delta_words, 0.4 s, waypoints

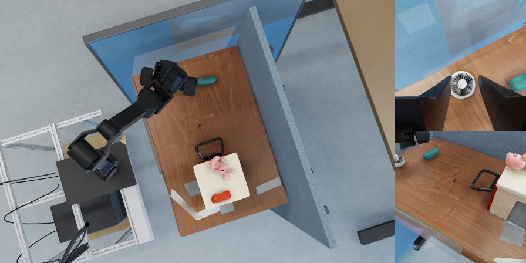R -81 1229 306, 15 78 60, 98 -1 -22, 34. Camera 1290, 0 100 8, 100 0 0

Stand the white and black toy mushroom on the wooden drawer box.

R left 2 down 22 tipaway 0 close 2
